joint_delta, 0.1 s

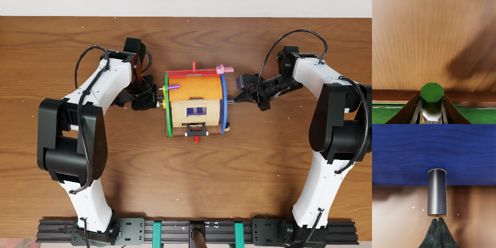R joints -1 131 90 -56 -49 -98, 400 -135 38, -5 76 -65, 100 6 0, 0. L joints -11 118 85 -54 16 -103, 385 142 45, 1 -26 -96, 100 6 -1, 16. Camera 63 34 786, 32 0 -95, 1 -100 0

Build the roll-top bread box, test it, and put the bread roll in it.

R500500500500499500500 L493503504499500493484
